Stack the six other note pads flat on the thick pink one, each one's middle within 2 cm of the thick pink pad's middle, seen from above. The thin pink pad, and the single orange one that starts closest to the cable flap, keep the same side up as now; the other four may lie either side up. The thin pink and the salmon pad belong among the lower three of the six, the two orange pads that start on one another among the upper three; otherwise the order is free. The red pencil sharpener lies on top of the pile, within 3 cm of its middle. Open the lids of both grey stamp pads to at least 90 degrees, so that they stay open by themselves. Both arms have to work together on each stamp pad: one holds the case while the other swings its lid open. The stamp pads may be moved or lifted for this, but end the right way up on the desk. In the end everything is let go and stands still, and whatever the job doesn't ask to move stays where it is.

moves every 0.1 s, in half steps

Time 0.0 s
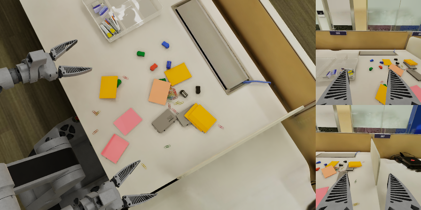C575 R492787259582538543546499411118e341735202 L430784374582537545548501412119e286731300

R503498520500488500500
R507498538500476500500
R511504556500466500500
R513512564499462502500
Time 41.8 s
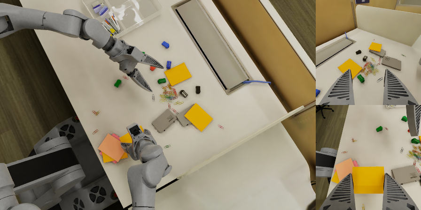C575 R474814297473591532585506553096e476723192 L500808357569567471461500408100e361737395

R435494481503462495490 L531520505495464502500
R435496481503462495490e489510487 L531516505496464500500
R433500482505462496490e488512489 L528512506497462501500
R424510477503464499490 L526512503497462501500
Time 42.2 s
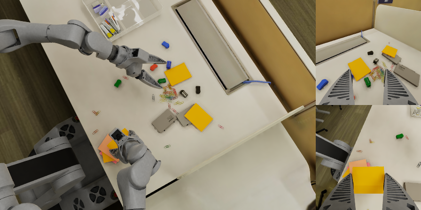C575 R462814293469591526568502573096e474725189 L507811362574566491489500401100e364750387

R434528478503468499490 L524510497497464501500
R448544483504472497490 L523508494496466500500
R463548489501482498490 L525508495496464500500
R478540495500490500490 L524512502496462500500
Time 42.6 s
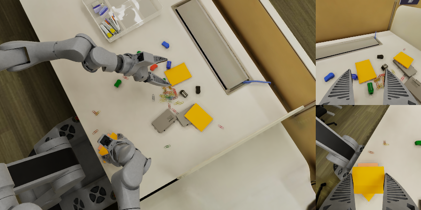C575 R453822290466591522556501583096e473727189 L512812365574566512516500401100e370763375

R493530501 L528516499496464500500e546540436
R499522502 L531518505496462500500e550532436
R499514502 L539526507498468499500
R500510500 L544532508498474499500
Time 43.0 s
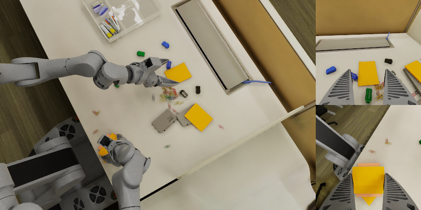C575 R452825290466591522556501583096e473729189 L518818368569567528539499408100e379770363

R500506500 L528522506498484499500
R502504501500498500525 L515502501498494499500e514512469
R502504501500498500525 L506494501e504512472
R500500500501498498518 L501502489
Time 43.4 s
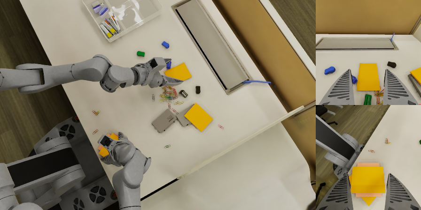C575 R452826290465591522556501583117e473729189 L521819369568567531544498410100e382771358

R498496499 L500502491
R501478498
R504468500
R507466504 Le498508483
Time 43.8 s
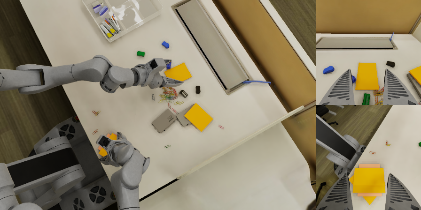C575 R451822290465591522555501584118e473728189 L520819369568567531544498410100e382771357

R505472503 Le499510481
R506476501 L500502491
R506478501
R505480503
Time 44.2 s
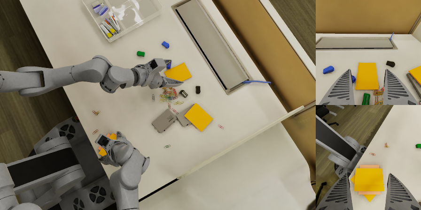C575 R451818290465591522555501584118e473726188 L520819368568567531543498410100e382772355

R505482503
R505484503
R506484501
R506484501e506482501 Le499506486
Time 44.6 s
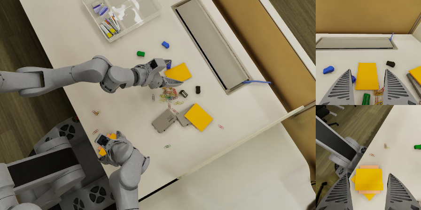C575 R451816289465591522555501584118e473725188 L521819369568567531544498410100e382772355

R505488503e506482501 Le499506486
R510490507 L499502493
R504494505
hold
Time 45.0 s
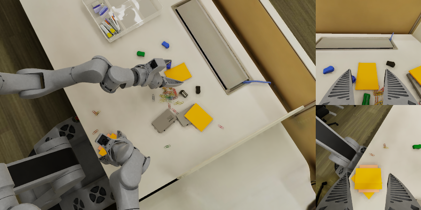C575 R452815290466591522555500583118e474723188 L520819368568567531544498410100e382773353

hold
hold
hold
hold
hold
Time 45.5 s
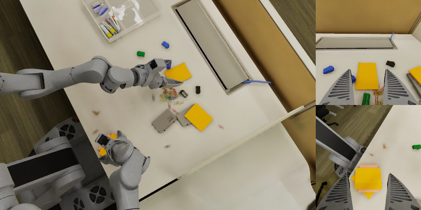C575 R452815290466591522555500583118e474723188 L520820368568567531543498410100e382773353

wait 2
L510518507504500497493
L520536513509500496493
L518542517507498499490
L517534516503498499495
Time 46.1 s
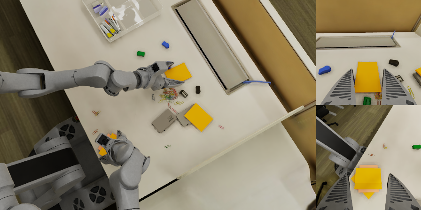C575 R452815290466591522555500583118e474723188 L523826370568565534544500410088e383773354

L517518511
L511514508
L509508509
L506508506
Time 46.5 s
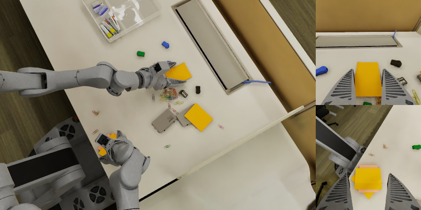C575 R452815290466591522555500583118e474723188 L525829371569564534544500410086e384772355

L504506505
L503504504
L503504504
L503504504
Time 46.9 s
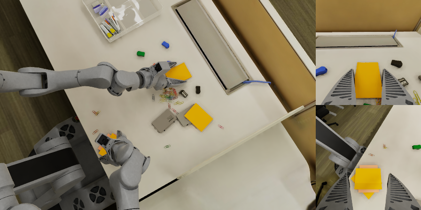C575 R452815290466591522555500584118e474723188 L526829371569564534544500410086e384772355

L501504503
hold
L501502503500500500493
L501502503500500500493
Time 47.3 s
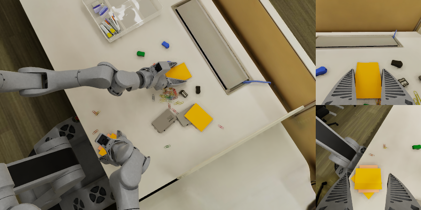C575 R452815290466591522555500584118e474723188 L526829371569564534544500410081e384772355

L499502502502500501486
L500502500500500500486
L500502500500500500486
L502500501500500500486
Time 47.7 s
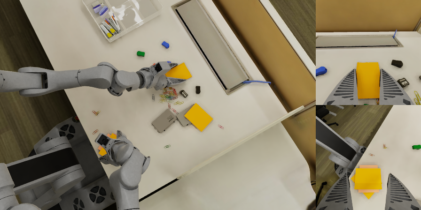C575 R452815290466591522555500584118e474723188 L526830371569564534544500410071e384772355

L500500500500500500493
L500500500500500500493
L500496500500500500493
L500490500
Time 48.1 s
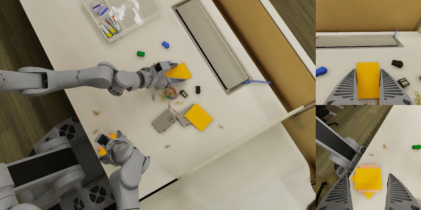C575 R452815290466591522555500584118e474723188 L526830371569564534544501410071e384772355

L499470497
L497450496
L492434485
L486430475
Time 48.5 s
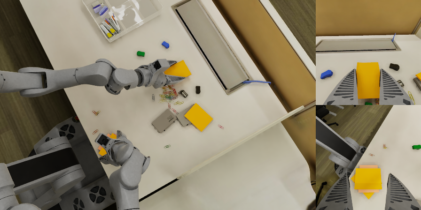C575 R452815290466591522555500584118e474723188 L524820370568564535544501410071e384772354

L491458479
L498486487e501506482
L497500496e500504487
L499500493
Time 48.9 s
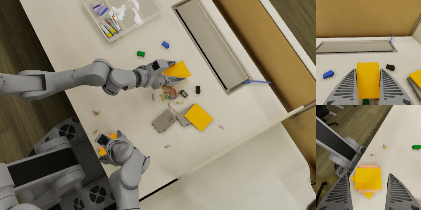C575 R452815290466591522555500584118e474723188 L523817368569564534544501410071e384773352

hold
hold
hold
hold
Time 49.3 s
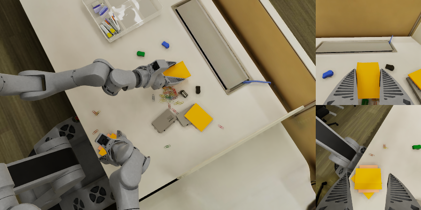C575 R452815290466591522555500584118e474723188 L523817368569564534544500410071e384773352

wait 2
R520492506501512503500
R539484512500524504500
R570488517500536504500
R579496518500540504500
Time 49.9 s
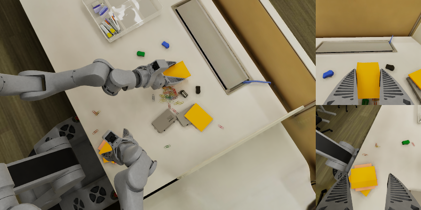C575 R459812293466590528568502573118e474722188 L523817368569564534544501410071e383773352

R582500517500542504500 L488490484500512500490
R578502515499542506500 L476480469500522500490
R577504512499542506500 L461488459502532501490
R577504514500542504500 L454498450502538501490
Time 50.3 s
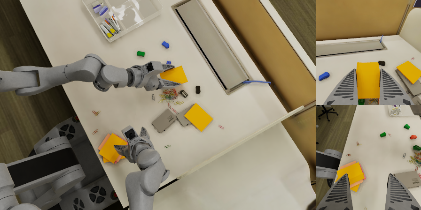C575 R474811298472588538586505551118e474722187 L519813360574564521528500404071e377772358

R575504513500542504500 L447504451501540503490
R576504511502540505500 L447504451501538503490
R576504511502540505500e496516503 L447504451504538502490
R575506513502542505500e498520504 L446504448504540502490e450444584
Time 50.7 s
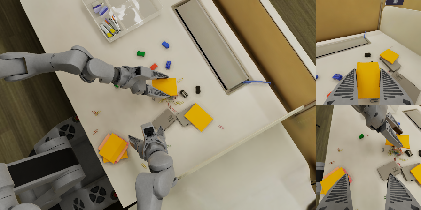C575 R489810303482586548596506526118e474723188 L509814348577564499499499400071e366767371

R562518506501540507500 L450502450502540501490e455434583
R564512507501540507500 L455496462503538499490
R569506510503540506500 L455494457503538499490
R569506510504538505500 L455496457503540499490
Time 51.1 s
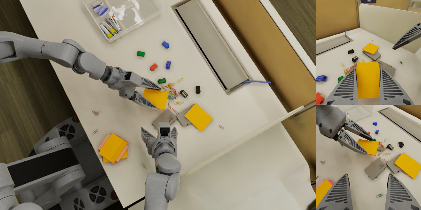C575 R502810306492584554599510498118e474725189 L498814336573565477471499404071e359755384

R570506513503538504500 L456494456504540497490
R570506513503540504500 L458492459504538497490
R570506513505540503500e498526512 L458492455503538499490
R570506513505540503500e498530512 L460492456503538499490
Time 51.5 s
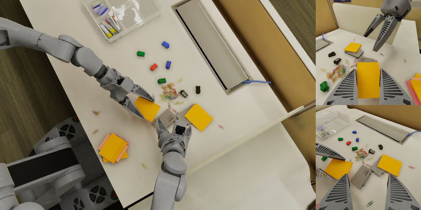C575 R518809311507581558595512471118e475728191 L488814325563565458445499416071e358745391

R560520507504540505500 L460490456502538496490
R561514510503538504500 L460492456502538496490
R568506516506538501500 L460494456501538498490
R570504522507538499500 L462492457501538498490
